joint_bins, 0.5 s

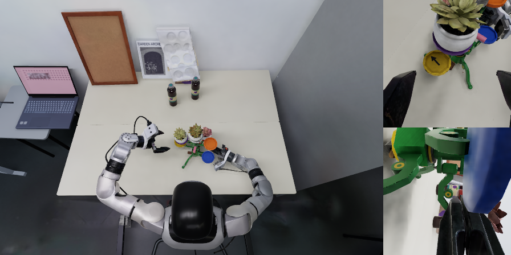R joints -46 -51 51 30 -46 -43 -29, 345 -68 96, 47 88 -11, 3 11 99, 1. L joints -81 84 -57 5 -71 37 -60, 321 139 220, 27 -80 -53, -91 -40 14, 81. Camera -9 14 1030, 44 1 -90, 3 -100 1

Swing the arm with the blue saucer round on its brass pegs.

135 118 125 113 131 131 132 5 128 128 128 128 128 128 128 254
